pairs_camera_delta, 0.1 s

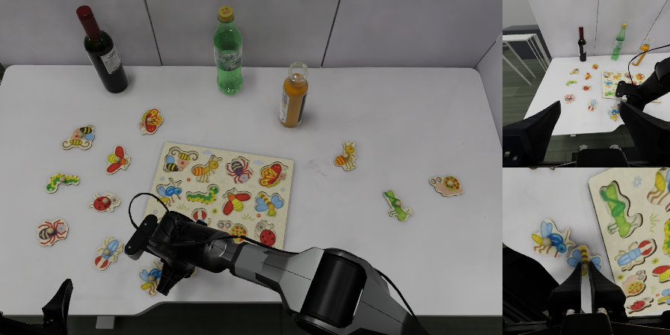R -130 190 826, -7 40 91, 48 -79 39, 11. L -314 169 591, 2 -53 85, 100 6 1, 99. Camera 847, 1 -43 -90

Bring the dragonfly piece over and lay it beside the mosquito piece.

R: grip=+16
